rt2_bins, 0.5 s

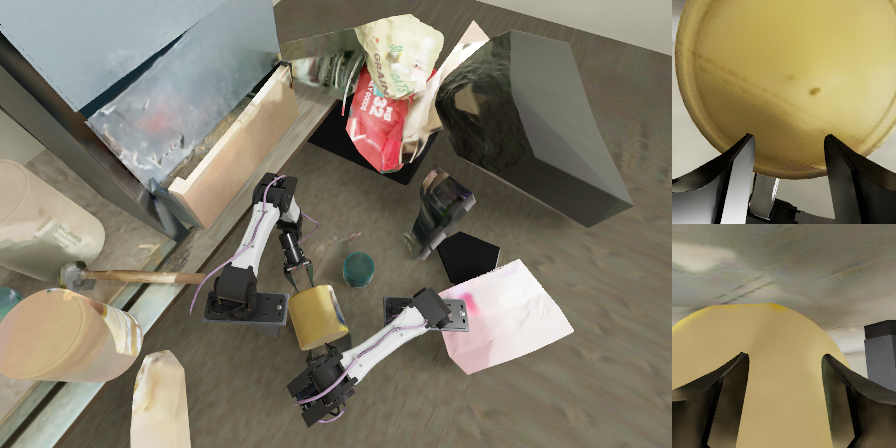R -61 57 50, 45 26 -86, -41 91 6, 52. L 141 117 126, -76 -33 -56, 40 -92 1, 49. Camera -189 -18 1234, 46 3 -89, 4 -100 -1

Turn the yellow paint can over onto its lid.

0 129 127 127 127 127 128 101 128 128 128 128 127 127 111
